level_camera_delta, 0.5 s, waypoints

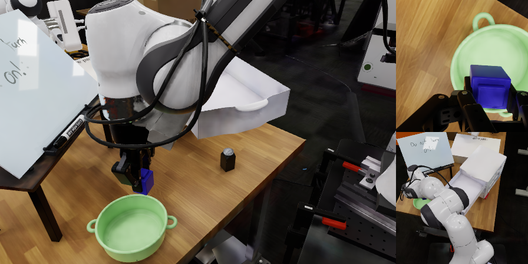R -118 428 435, 2 100 -1, -29 0 -96, 37. Camera 599, 0 57 82, 100 0 0

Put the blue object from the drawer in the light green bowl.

R474549475500509499463
